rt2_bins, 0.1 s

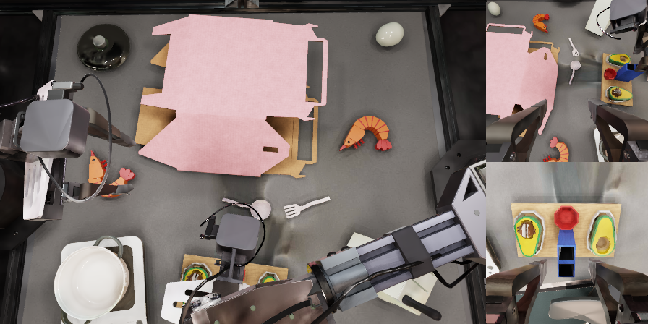R -180 20 145, -1 -1 -100, -13 -99 1, 44. L 2 150 255, 0 -64 -76, -100 0 0, 51. Camera -107 -8 698, 24 1 -97, -1 -100 -1

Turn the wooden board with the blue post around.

0 128 128 128 128 128 128 41 128 128 128 128 128 128 0
